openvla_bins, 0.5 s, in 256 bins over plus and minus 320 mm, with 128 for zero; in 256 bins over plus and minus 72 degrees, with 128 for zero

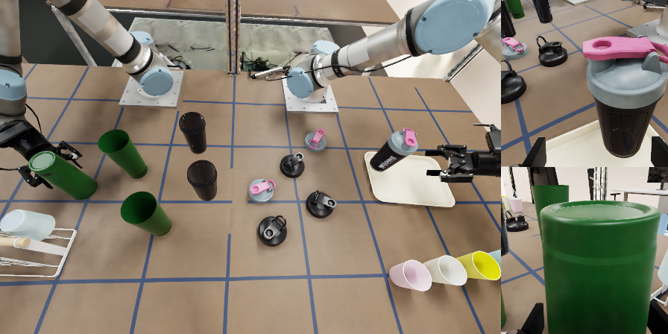R -566 34 649, 74 67 -3, -62 66 -42, 88. L 580 -15 702, -82 -3 58, 42 -71 56, 88. Camera 709, 6 -50 -86

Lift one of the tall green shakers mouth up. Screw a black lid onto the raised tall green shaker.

128 128 128 128 128 128 255 81 160 117 93 164 164 255
